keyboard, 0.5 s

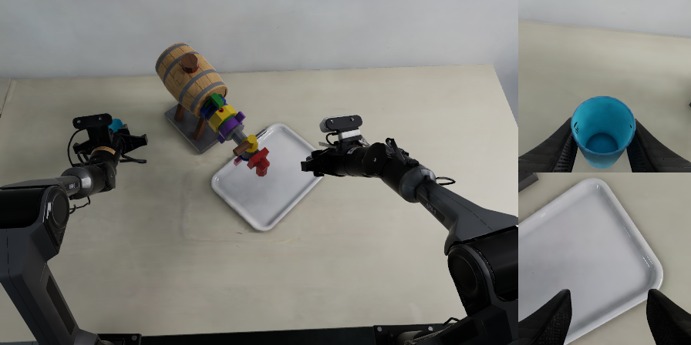R 141 748 399, -34 82 47, 93 23 28, 58. L -356 792 505, -13 51 85, 99 0 15, 38. Camera 857, 0 90 44, 100 0 0

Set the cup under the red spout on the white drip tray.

R> x1 L> d63 r9 s33 e8 x16
